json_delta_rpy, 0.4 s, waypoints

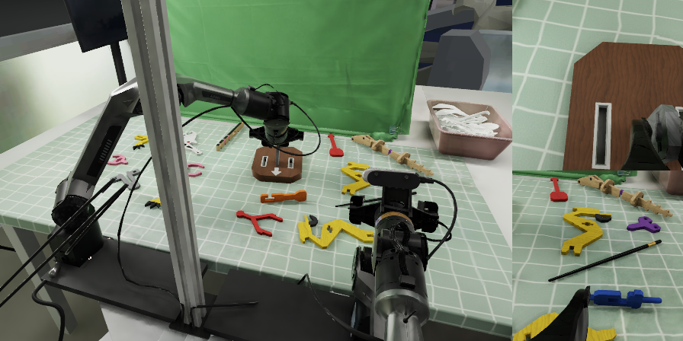R 176 -309 129, 94 -5 -34, -1 -99 12, 100. L 431 -15 93, 69 16 -71, 21 -98 -1, 22. Camera -390 -207 531, 81 25 -54, 29 -96 0

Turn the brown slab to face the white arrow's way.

{"left": {"position": {"x": -11.9, "y": -11.0, "z": 13.2}, "rotation": {"roll": -1.2, "pitch": -0.5, "yaw": -0.7}}}
